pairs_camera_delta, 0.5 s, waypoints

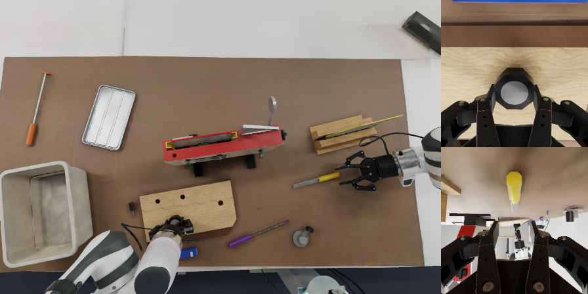R 422 103 821, -86 27 43, 25 96 -12, 47. L -160 263 817, -6 -5 100, -99 16 -5, 51. Camera 885, 3 -13 -99

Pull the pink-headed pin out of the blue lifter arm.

R: position x=+0 y=+0 z=+0 grip=+1 | L: position x=+0 y=-4 z=+2 rotation rx=+0.6 ry=+0.9 rz=+0.9 grip=+29
